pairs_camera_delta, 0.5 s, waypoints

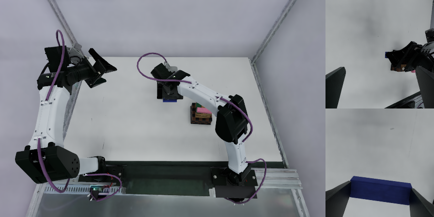R 37 -61 874, 3 -4 100, 100 -1 -3, 73. L -235 -149 715, 44 -40 80, 68 -43 -59, 92. Camera 852, -1 -48 -88

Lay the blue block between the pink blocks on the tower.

R: position x=+124 y=+0 z=-68 rotation rx=+0.9 ry=-0.3 rz=+3.3 grip=-11 | L: position x=+0 y=+0 z=+0 rotation rx=+0.1 ry=+0.0 rz=+0.0
